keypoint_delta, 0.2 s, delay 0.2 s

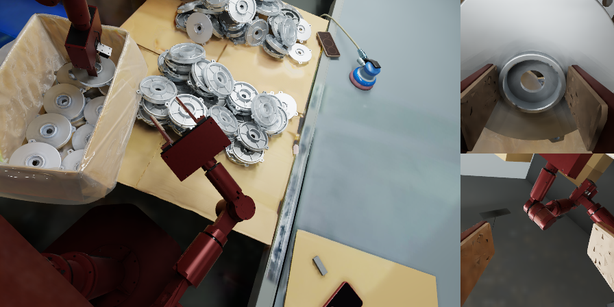R -44 479 310, -68 -31 66, -72 41 -55, 62. L -276 611 524, -7 100 2, 2 2 -100, 43. Camera 759, 18 89 41, 98 -20 0

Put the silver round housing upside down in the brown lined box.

R500500500503498503497502498 L495548496498499543500500458
